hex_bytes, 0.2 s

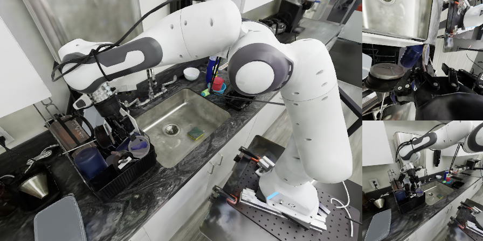R -198 545 426, 35 90 -26, 72 -44 -54, 66. Camera 782, 0 73 68, 100 0 0

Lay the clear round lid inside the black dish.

7F77C78B28047F382D3ED
